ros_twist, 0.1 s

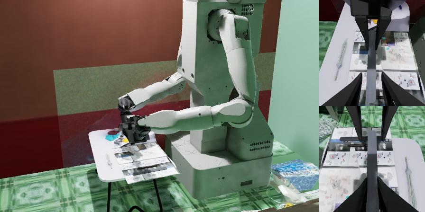R 475 43 107, 0 71 -70, 100 1 0, 18. L 474 124 136, 0 -71 -71, -100 -1 1, 36. Camera 894 1714 926, -31 -89 -34, -94 33 0

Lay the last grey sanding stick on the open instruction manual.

right_twist: {linear: {x: 0.000, y: 0.000, z: 0.000}, angular: {x: 0.00, y: 0.00, z: 0.00}}
right_gripper: {position: 0.012}
left_twist: {linear: {x: 0.008, y: -0.018, z: -0.052}, angular: {x: 0.00, y: 0.00, z: 0.00}}
left_gripper: {position: 0.037}
